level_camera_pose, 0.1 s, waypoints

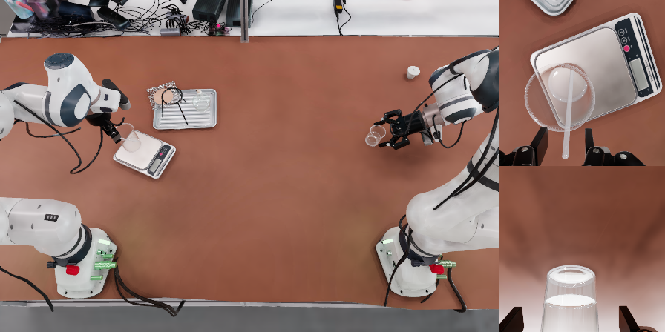R 492 1061 638, -77 64 -1, 1 -1 -100, 89. L -468 946 567, 0 100 0, 69 0 -73, 41. Camera 1105, 0 90 43, 100 0 0
R623765409423564499501499400089 L383736392500600500569500427041

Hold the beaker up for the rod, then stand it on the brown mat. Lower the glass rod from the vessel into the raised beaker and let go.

R623766410424564498502500400089 L383736391500600500569500427040
